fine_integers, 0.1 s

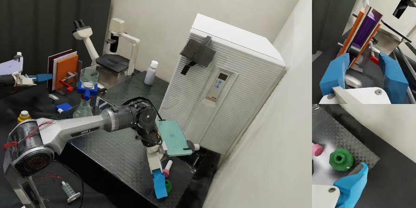R 269 -506 210, 28 -40 -87, -83 -56 -1, 74. L 546 293 131, 98 0 -19, 10 -86 50, 59. Camera -253 -536 786, 83 21 -51, 40 -87 29
26938,-50621,21030,25039,-13253,6648,7441,54598,29286,13112,21084,5860,17500,5941

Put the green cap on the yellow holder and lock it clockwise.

27068,-51177,21226,24882,-13291,6736,7366,54629,29201,12957,21123,5852,17475,5954
